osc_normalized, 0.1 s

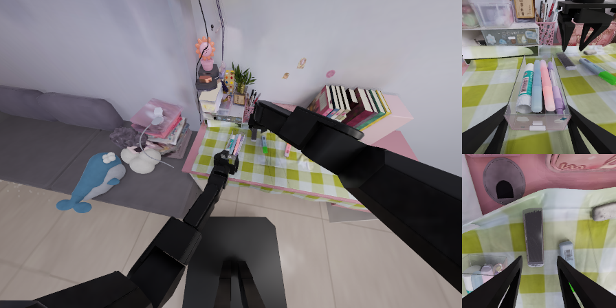R 685 -114 53, 11 -3 -99, -23 -97 0, 46. L 543 30 36, 92 -30 -25, -31 -95 0, 71. Base. Camera 216 25 598, 51 0 -86, 1 -100 0

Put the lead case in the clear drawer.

[-0.009, 0.003, -0.010, 0.002, 0.005, 0.000, 0.08, 0.000, 0.000, 0.000, 0.000, 0.000, 0.000, -0.20, 0.000, 0.000, 0.000]
